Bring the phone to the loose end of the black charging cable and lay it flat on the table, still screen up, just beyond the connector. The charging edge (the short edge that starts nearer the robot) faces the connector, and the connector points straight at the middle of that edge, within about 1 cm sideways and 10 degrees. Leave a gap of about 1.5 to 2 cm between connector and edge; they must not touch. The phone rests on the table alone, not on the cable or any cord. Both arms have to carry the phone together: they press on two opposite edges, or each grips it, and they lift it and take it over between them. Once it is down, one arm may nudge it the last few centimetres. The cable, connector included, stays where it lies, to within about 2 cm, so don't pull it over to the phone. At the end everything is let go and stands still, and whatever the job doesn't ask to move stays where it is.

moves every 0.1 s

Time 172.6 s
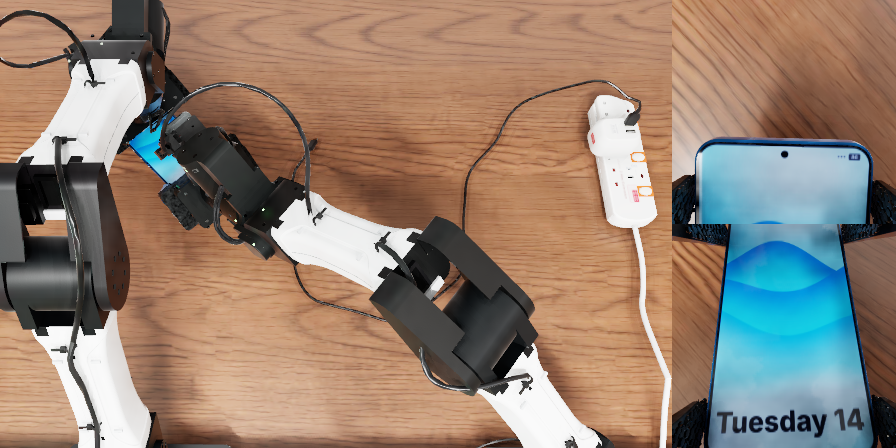C570 R449704345445563555572502570076 L429703365470591528572502569076

R526475515506522503500 L538491526502521500500
R526475517506524503500 L541491528502522500500
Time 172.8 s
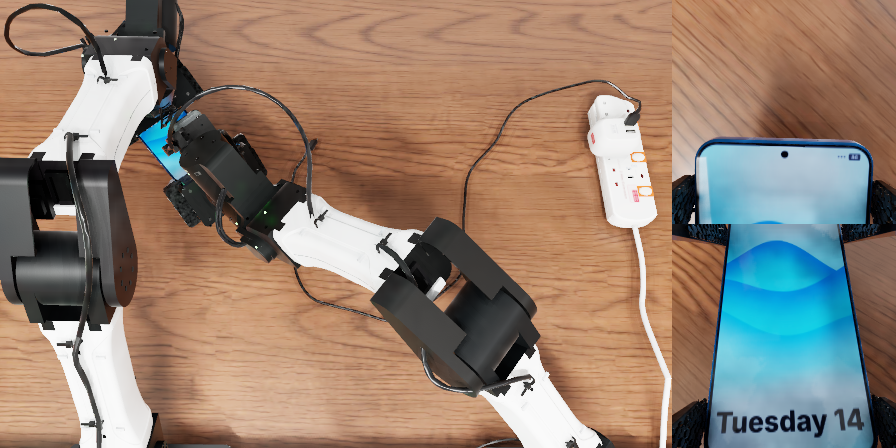C570 R451704346450563559577501564076 L433704368473591531578502563076

R524474516506522503500 L537490526503520500500
R526473517507523502500 L540491526503521500500
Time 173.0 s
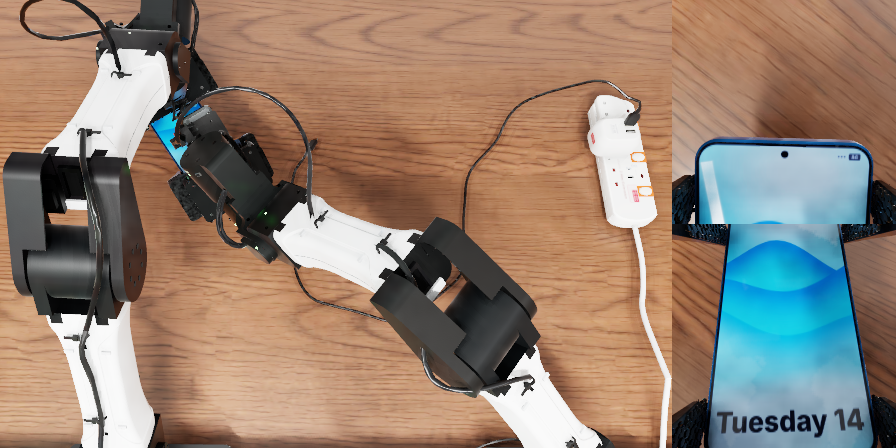C570 R454704348456562565583501556076 L438703372476591534583502555076

R527474517507523502500 L543492526503522500500
R525474516507521502500 L540493524502520500500
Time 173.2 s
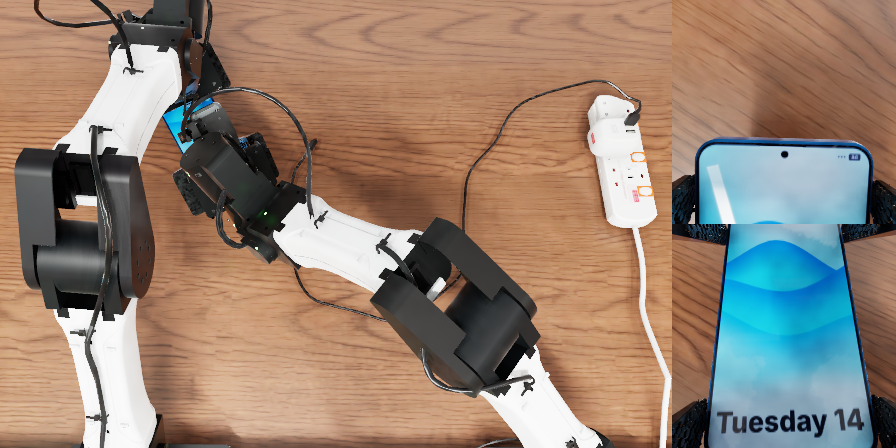C570 R457704351463561570589500546076 L444703376480590538589501546076

R526474517507522502500 L542494524503520500500
R527474519507523502500 L544494526503521501500
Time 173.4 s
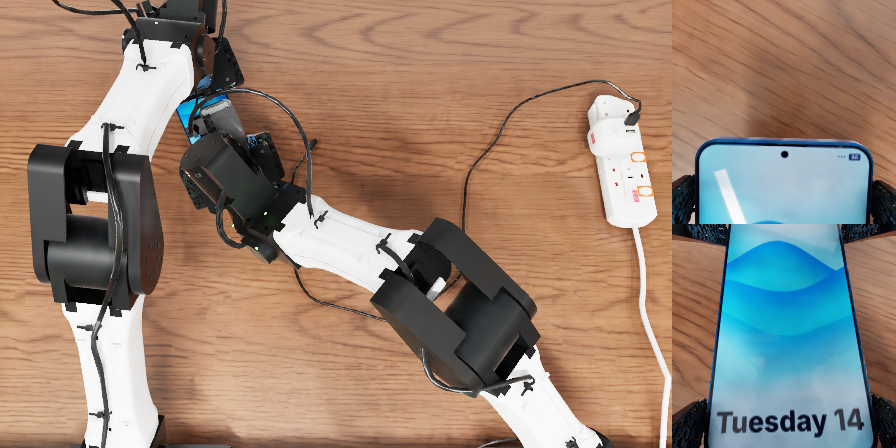C570 R461704352470561574592499538076 L450703379484590540593501537076

R524474518507521502500 L539495523503519501500
R523472520508521502500 L540493525504519502500
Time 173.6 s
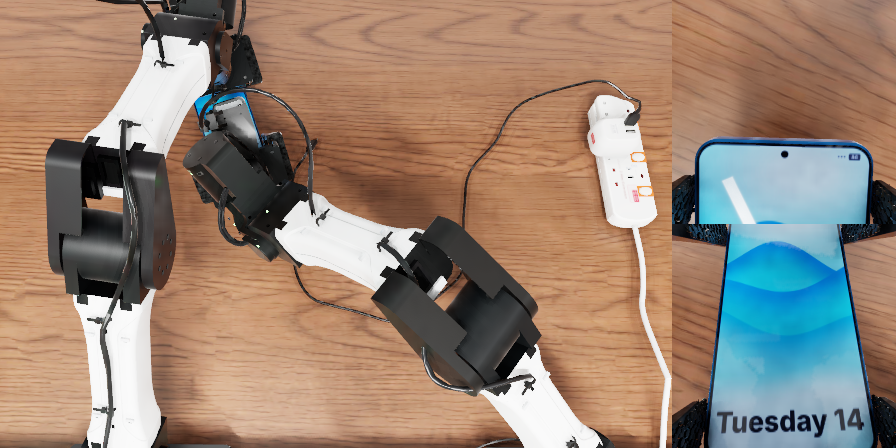C570 R464704354476561575595499531076 L455703381487590541595500530076

R522471522509521503500 L539492526505519502500
R521472521509520503500 L536493524506518502500
